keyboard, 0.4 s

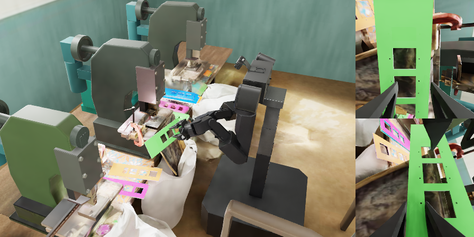R 22 1092 1450, -89 27 -36, -39 -88 29, 27. L -27 1027 1370, -84 44 31, -36 -89 28, 47. Camera 1246, 0 56 83, 100 0 0

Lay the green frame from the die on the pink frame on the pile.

R> a3 f3 s8 i1 j2 x27 L> a2 f4 w5
